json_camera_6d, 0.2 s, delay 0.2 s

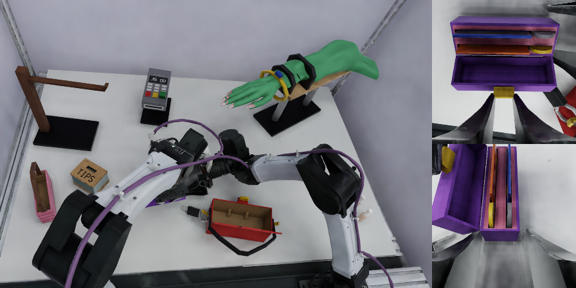R -104 120 931, -95 30 -11, -31 -81 50, 50. L -134 140 842, -29 26 92, 93 -16 34, 21. Camera 859, 18 -57 -80
{"right": {"position": [-0.104, 0.120, 0.931], "rotation": [-0.057, -0.513, -0.856, -0.311, -0.806, 0.504], "gripper": 0.050}, "left": {"position": [-0.134, 0.140, 0.842], "rotation": [-0.236, -0.952, 0.194, 0.928, -0.161, 0.337], "gripper": 0.021}}

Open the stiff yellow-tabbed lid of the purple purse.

{"right": {"position": [-0.042, 0.105, 0.926], "rotation": [-0.022, -0.539, -0.842, -0.240, -0.815, 0.527], "gripper": 0.050}, "left": {"position": [-0.133, 0.128, 0.841], "rotation": [-0.239, -0.956, 0.168, 0.927, -0.173, 0.334], "gripper": 0.011}}
